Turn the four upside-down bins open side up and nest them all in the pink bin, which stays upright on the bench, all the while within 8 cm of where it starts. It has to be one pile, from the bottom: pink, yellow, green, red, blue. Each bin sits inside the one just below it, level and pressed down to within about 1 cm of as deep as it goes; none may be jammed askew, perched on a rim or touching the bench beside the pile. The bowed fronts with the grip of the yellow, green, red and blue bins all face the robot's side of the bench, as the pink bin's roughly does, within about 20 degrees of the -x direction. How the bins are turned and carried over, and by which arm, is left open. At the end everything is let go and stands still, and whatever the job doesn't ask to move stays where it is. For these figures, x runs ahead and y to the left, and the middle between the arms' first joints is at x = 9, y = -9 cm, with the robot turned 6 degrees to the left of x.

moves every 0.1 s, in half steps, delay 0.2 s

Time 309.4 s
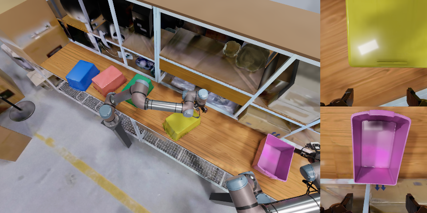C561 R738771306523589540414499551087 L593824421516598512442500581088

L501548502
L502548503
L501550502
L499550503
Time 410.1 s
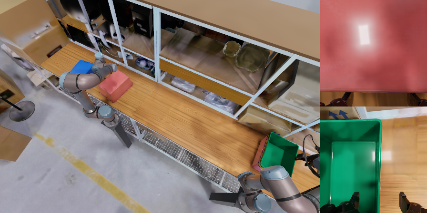C561 R765811299495600507583508445068 L356842531500600500439500420088

L533500470500496500500
L533500470
L536500470500494500500
L537500469
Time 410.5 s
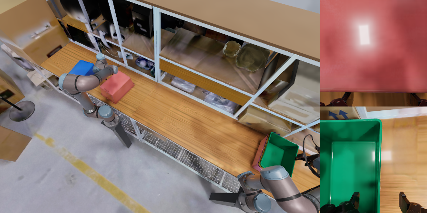C561 R765811299495600507583508445068 L361842527500600500441500419088

L537500469
L539500468500496500500
L539500468
L536500470500496500500
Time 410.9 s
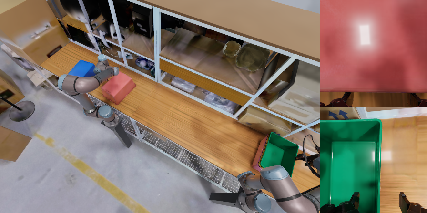C561 R765811299495600507583508445068 L365842523500600500442500418088

L536500470
L536500470500496500500
L537502469
L537502469500496500500
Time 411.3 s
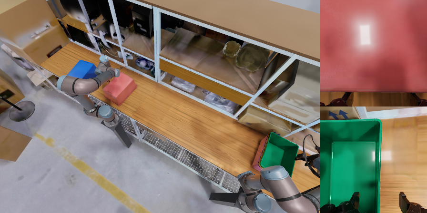C561 R765811299495600507583508445068 L370842520500600500444500417088

L540502470
L540500470500496500500
L540500470
L533500474499496498500
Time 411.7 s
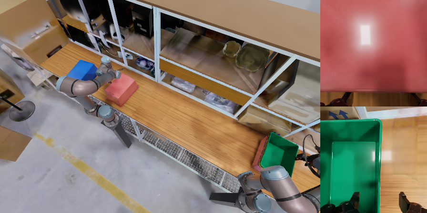C561 R765811299495600507583508445068 L374842517500600500445500417088

L533500474
L536500475
L538502474
L541502472
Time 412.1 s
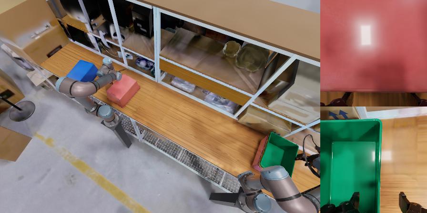C561 R765811299495600507583508445068 L379842514500600500446500416088

L541502472500498500500
L541500472
L541500472
L538500474
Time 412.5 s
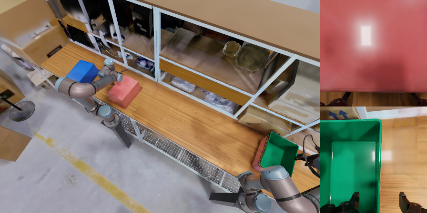C561 R765811299495600507583508445068 L383842511500600500447500415088

L538500474
L538502474
L541502474
L541502474498498501500
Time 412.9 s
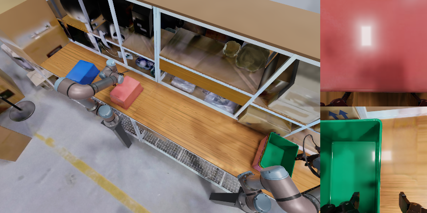C561 R765811299495600507583508445068 L388842507500600500447500415088

L542500473
L541500472
L541500472
L535500476
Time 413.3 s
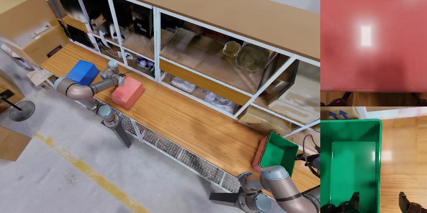C561 R765811299495600507583508445068 L393842505500600500448500415088

L536500478
L537502477
L540502477
L542502476
